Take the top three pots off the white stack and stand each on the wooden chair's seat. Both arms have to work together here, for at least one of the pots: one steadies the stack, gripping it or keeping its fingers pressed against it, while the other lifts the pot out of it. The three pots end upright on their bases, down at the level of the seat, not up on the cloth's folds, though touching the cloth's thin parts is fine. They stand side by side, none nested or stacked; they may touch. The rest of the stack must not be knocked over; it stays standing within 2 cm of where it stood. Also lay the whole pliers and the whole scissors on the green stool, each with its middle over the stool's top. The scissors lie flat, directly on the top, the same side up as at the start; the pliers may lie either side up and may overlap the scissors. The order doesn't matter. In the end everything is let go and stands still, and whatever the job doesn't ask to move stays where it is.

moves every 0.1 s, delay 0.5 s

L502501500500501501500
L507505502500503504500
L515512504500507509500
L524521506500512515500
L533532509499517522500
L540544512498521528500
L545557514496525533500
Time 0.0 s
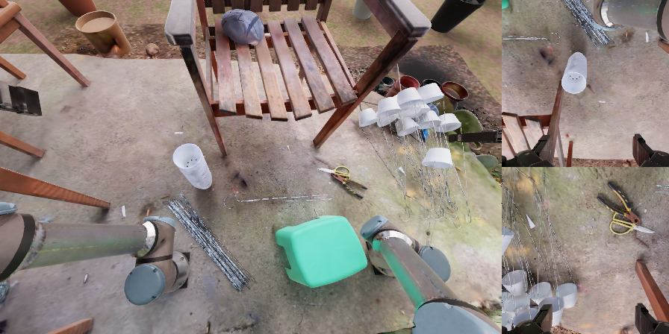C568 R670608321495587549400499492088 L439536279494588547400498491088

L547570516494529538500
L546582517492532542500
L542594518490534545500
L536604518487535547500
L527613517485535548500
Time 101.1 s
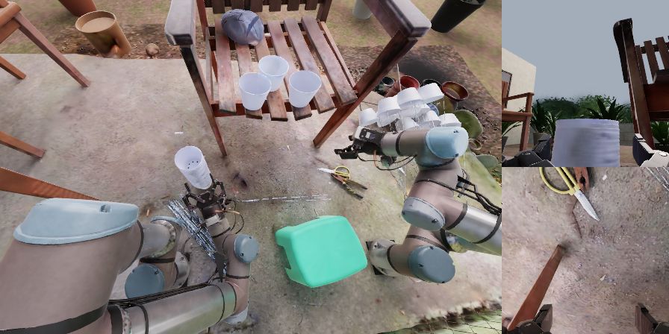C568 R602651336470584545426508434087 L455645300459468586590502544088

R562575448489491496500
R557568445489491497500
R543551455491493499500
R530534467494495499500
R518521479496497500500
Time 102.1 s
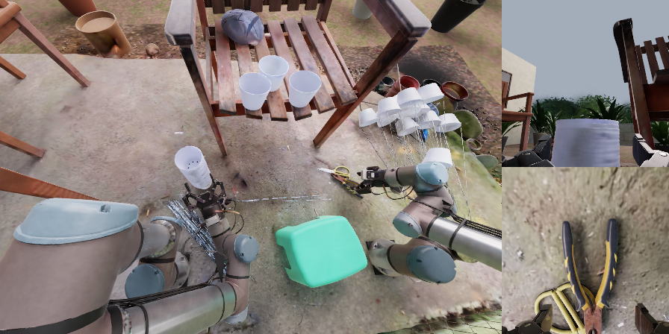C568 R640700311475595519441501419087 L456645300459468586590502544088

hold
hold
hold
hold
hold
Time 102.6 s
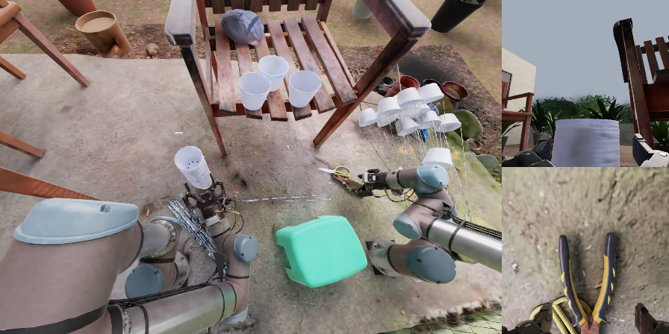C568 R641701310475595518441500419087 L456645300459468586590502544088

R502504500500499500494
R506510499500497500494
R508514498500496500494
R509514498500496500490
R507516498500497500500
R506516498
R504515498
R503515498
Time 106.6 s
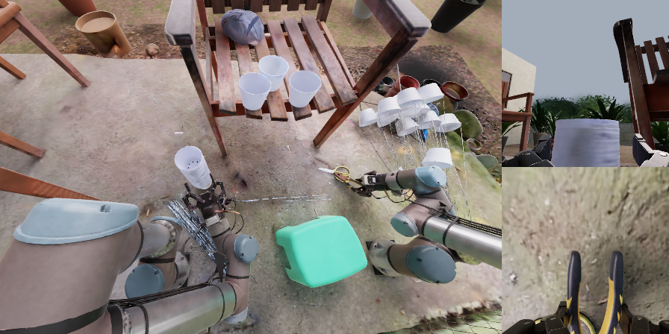C568 R644705309475595516446500416056 L455645300459468586590502544088

hold
hold
R496498499
R485491499
R467479496499500499490
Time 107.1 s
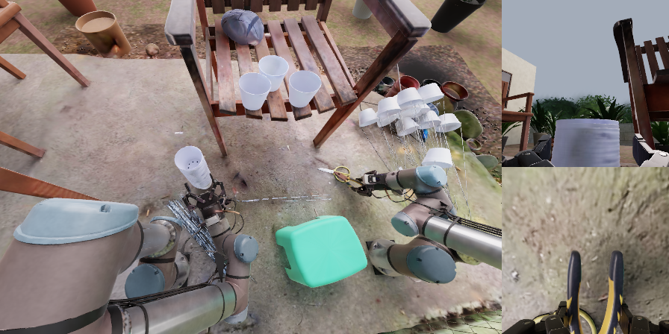C568 R644705309474595517445500416056 L455645300459468586590502544088

R448464491499501499490
R430448483498501498490
R419434471
R415423457499502498490
R419415444
R440433452
R451432446501501500490
R463434444502501501490
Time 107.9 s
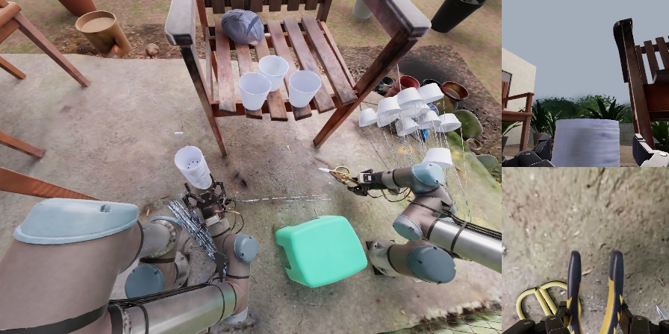C568 R633697308475596516445499416056 L455645300459468586590502544088

R471436444
R480442448502501502490
R488455459
R495470473
R498482484
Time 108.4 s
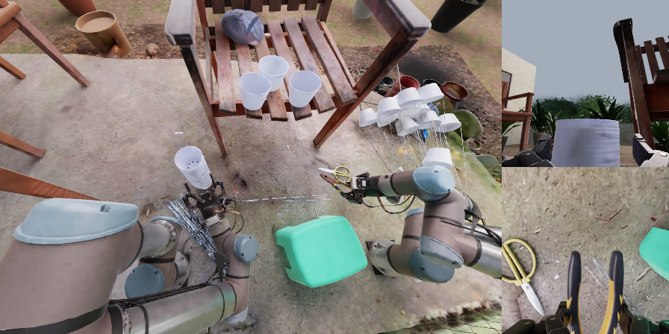C568 R611675294477596515444500417056 L455645300459468586590502544088

R500490492
R500495496
R500497498
hold
hold
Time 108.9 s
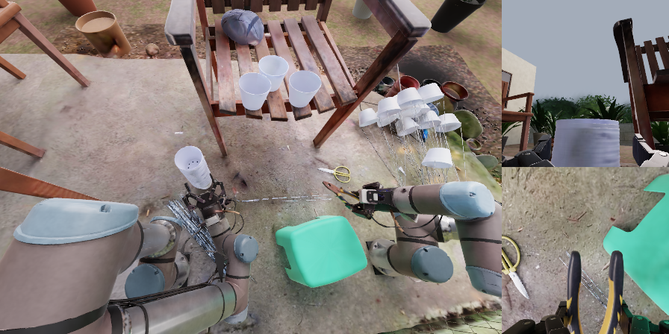C568 R604660280476595517443500418056 L455645300459468586590502544088

hold
hold
hold
R496501496500497501490
R486500481500489500490
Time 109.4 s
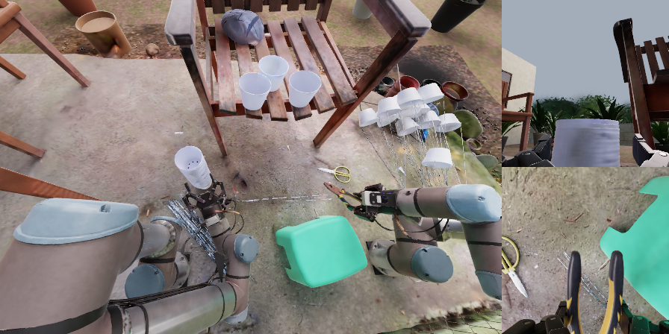C568 R604658279475595517443500418056 L455645300459468586590502544088

R472500460500478500490
R459500433500465500490
R452500409500454500490
R453499389500446500490
R460499379500442500490
R472499379500443500490
R483499390500449500490
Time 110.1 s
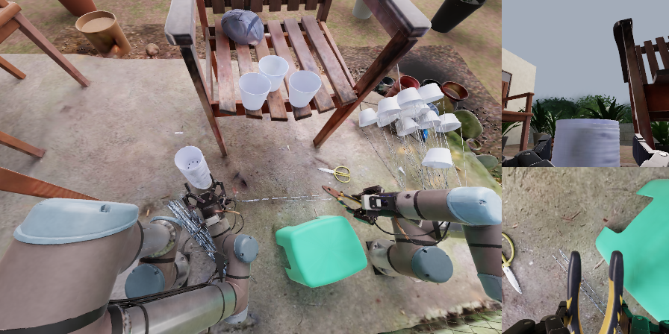C568 R601658275474595516450500414056 L455645300459468586590502544088

R492500414500461500490
R498500442500474500490
R500501466500485500490
R501501482500492500490
R501501492500496500490
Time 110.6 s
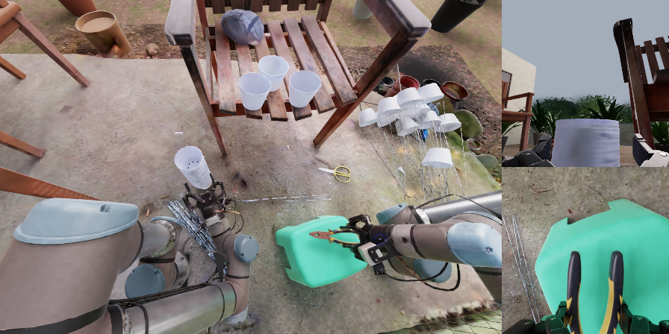C568 R588657243469595500500500400056 L455645300459468586590502544088

R501501496
R501501498
hold
hold
hold
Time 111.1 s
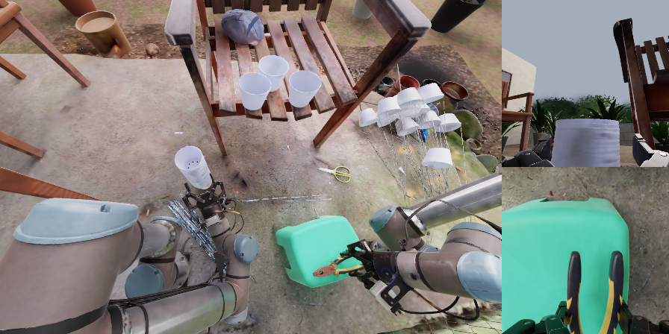C568 R587657226470595492527500404056 L455645300459468586590502544088

hold
R500506501
R500512501
R499511501
R499513501
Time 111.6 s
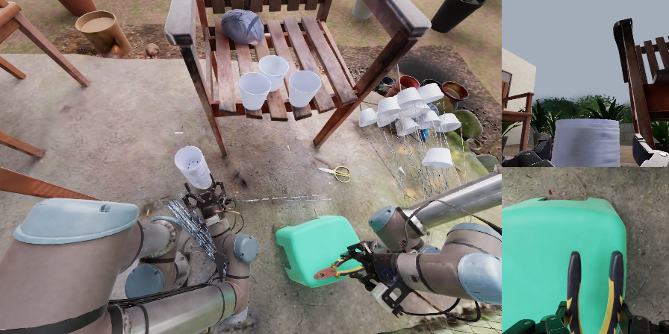C568 R587657225470595491529500404056 L455645300459468586590502544088

R499514500
R499512500
R499511500
R499509500
R499507500500500500515
R500505500500500500515
R500503500500500500515
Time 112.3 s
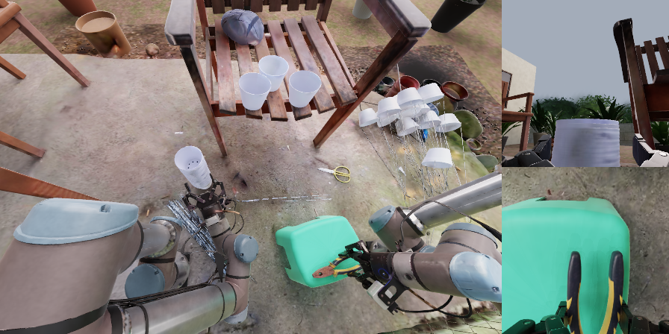C568 R587661225470595491529500404056 L455645300459468586590502544088

R500501500500500500515
R500500500500500500514
R500499500
R500493500
R500487500
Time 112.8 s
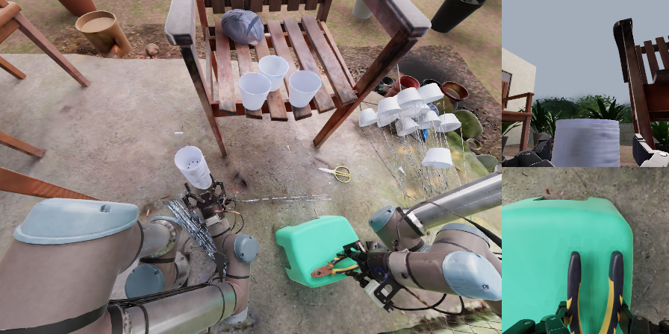C568 R587663225470595491529500404056 L455645300459468586590502544088

R499481500
R499482500
R499480500
R500479500
R500479500
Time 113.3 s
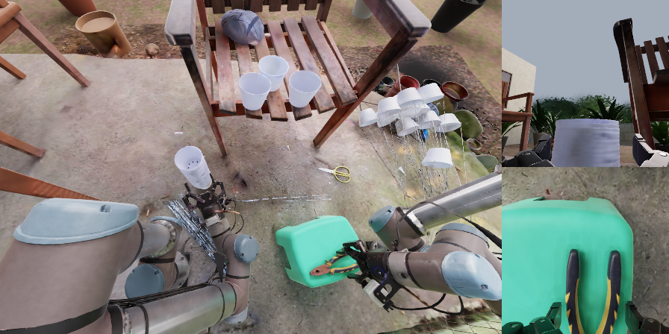C568 R587663225470595491529500404070 L455645300459468586590502544088

R500483500
R500488500
R500493500
R500496500
R500498500
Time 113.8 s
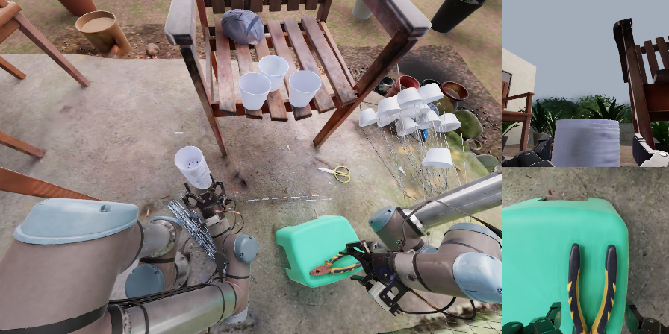C568 R587657225470595491529500404070 L455645300459468586590502544088

hold
hold
hold
hold
R499501504500501500500
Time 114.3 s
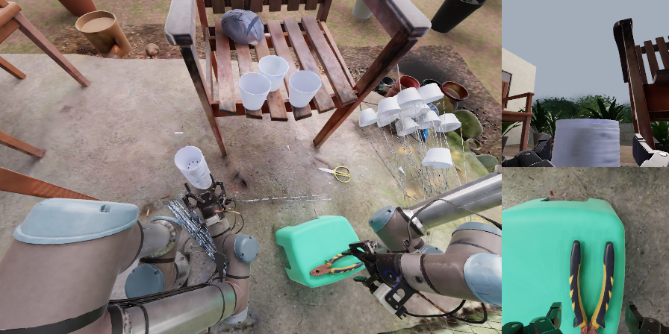C568 R587654225470595491529500404070 L455645300459468586590502544088

R499501514500504500500
R499501530499508500500
R501501548499513501500
R504501566499518501500
R509500582499522502500
R517500592500525503500
R525500598500527503500
R533500598500528503500
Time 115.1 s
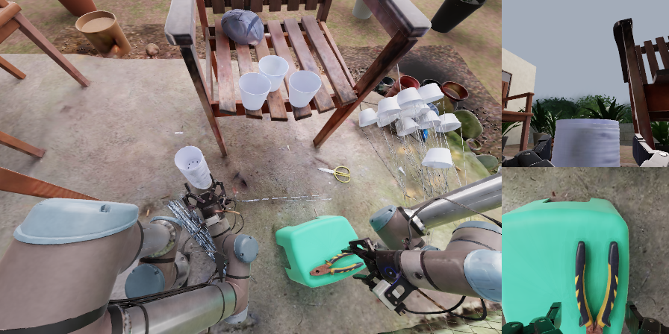C568 R587654230469595492525500403070 L455645300459468586590502544088

R539500593500527503500
R541500583501524503500
R539500569501520502500
R532500551501515502500
R522500533501510501500
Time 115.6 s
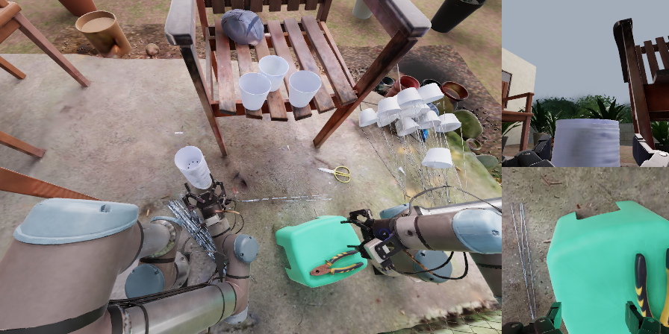C568 R590653252466594498503500400070 L455645300459468586590502544088

R513501519500506501500
R507501510500503500500
R504501504
R502501502
hold
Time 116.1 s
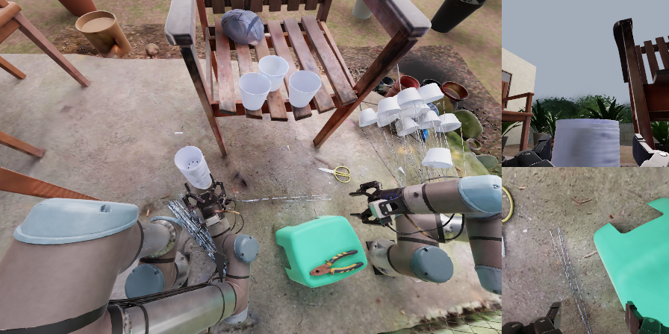C568 R600653276464593508480500402070 L455645300459468586590502544088

hold
hold
R499503503
R497511514
R497523531500500499500
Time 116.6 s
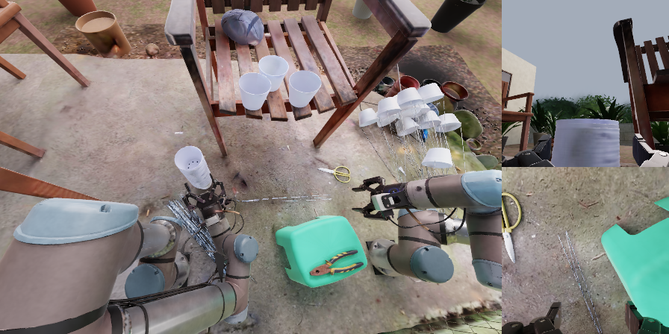C568 R603653279464593509476500403070 L455645300459468586590502544088

R499539552500500498500
R508557572
R521573588499501498500
R538587597
R536571577
R550576574
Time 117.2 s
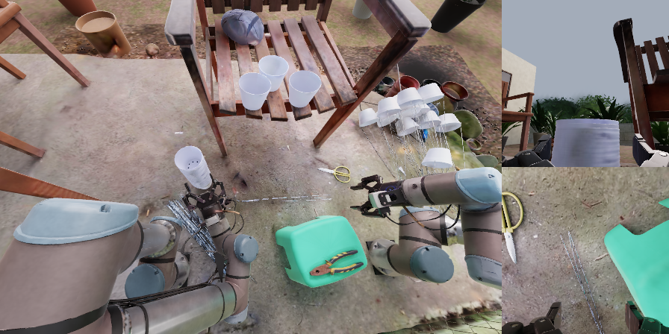C568 R602655283464593509476500403070 L455645300459468586590502544088

R561577567500501502500
R569579561
R570574551501501503500
R559559537
R541540523
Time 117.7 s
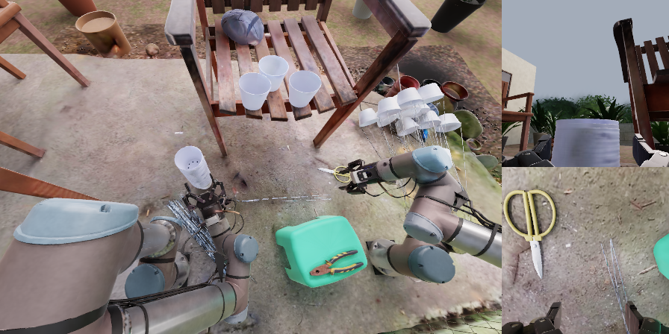C568 R609678309466594508475500403070 L455645300459468586590502544088

R525524512
R513512506
R506506502
R503502501
hold
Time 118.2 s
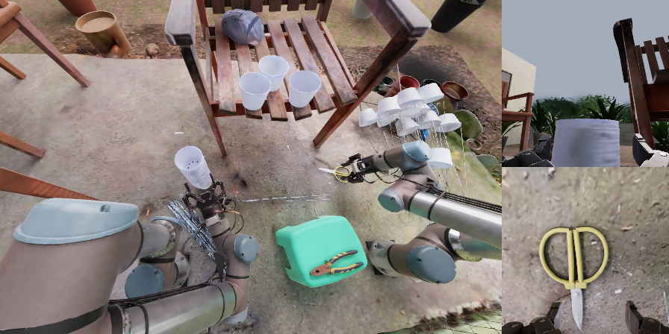C568 R626697324465593509474500403070 L455645300459468586590502544088

hold
hold
hold
hold
R501501500500499500492
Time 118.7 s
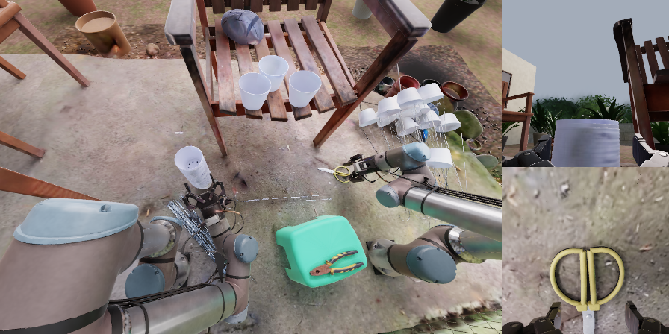C568 R631702327464593509474500403070 L455645300459468586590502544088

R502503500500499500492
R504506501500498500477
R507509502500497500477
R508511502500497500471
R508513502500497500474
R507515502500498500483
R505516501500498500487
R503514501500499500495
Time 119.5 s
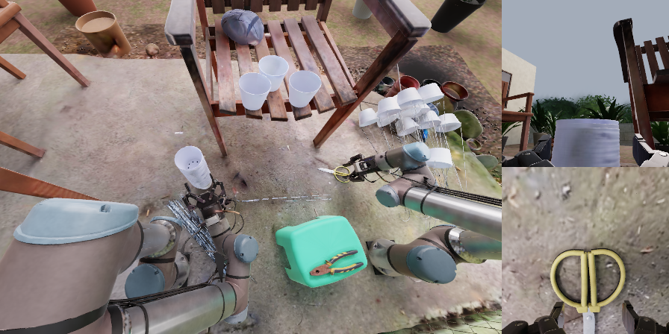C568 R631702327464593509475500403062 L455645300459468586590502544088

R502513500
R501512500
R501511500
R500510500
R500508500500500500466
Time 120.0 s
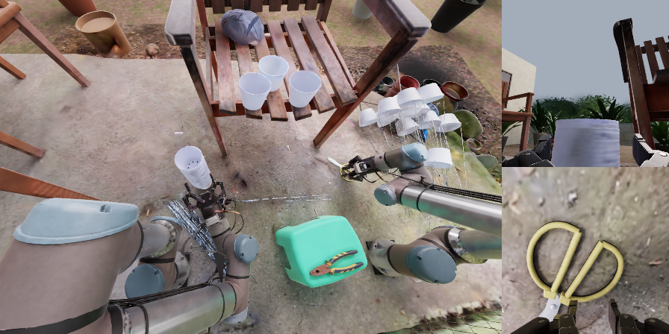C568 R633707327464593508478500402035 L455645300459468586590502544088

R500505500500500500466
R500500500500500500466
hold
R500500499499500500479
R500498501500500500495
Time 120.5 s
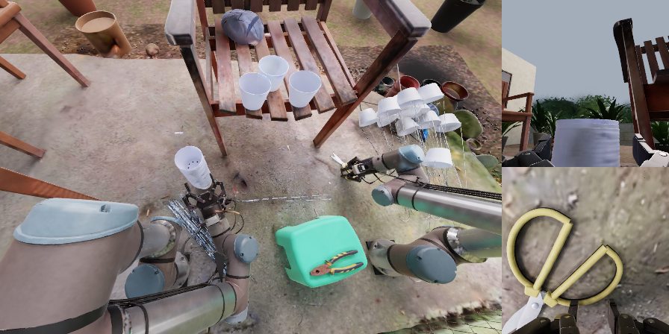C568 R633709327463593508478500402034 L455645300459468586590502544088

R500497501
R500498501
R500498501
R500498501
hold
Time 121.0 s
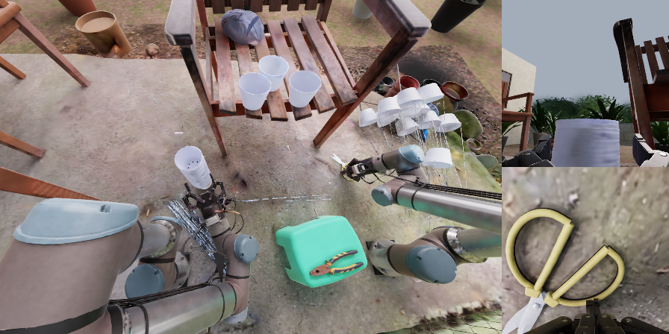C568 R633709327463593508478500402000 L455645300459468586590502544088

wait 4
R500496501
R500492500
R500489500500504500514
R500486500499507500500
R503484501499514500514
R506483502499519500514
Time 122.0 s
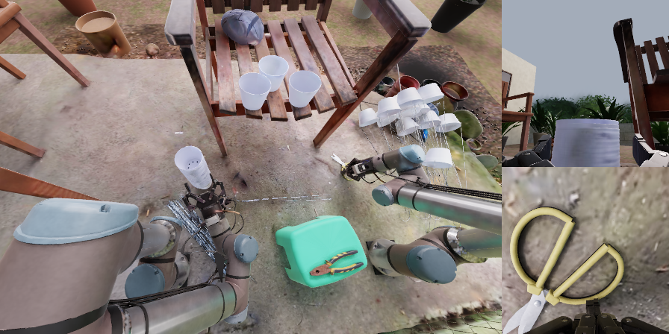C568 R633709328463593509478501402000 L455645300459468586590502544088

R511486504500522500515
R515490504500522500512
R516494505500521500512
R514497504500516500512
R514499504500514500516
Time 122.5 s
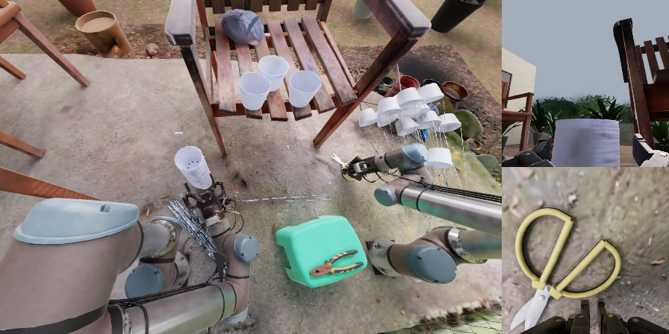C568 R634704328464593511471500404014 L455645300459468586590502544088

R513499504500513500512
R513500504500512500512
R512500504499512500512
R512500504499511500500
R509500503499509500500
